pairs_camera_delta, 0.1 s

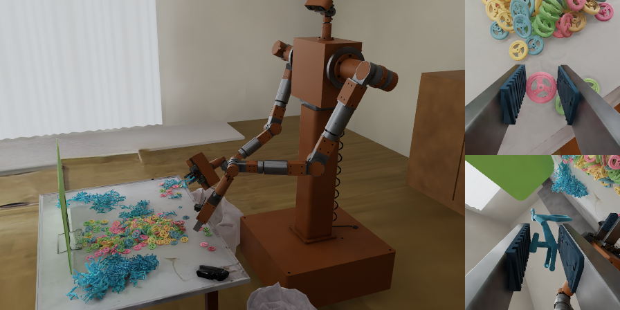R -184 102 1910, -45 26 -85, 55 83 -4, 24. L -136 282 1774, -48 78 41, 25 -33 91, 29. Camera 930, 0 -94 -34

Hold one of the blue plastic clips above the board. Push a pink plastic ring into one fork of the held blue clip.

R: grip=-24 | L: position x=-2 y=-19 z=+13 rotation rx=+6.4 ry=-2.5 rz=-3.1 grip=-29
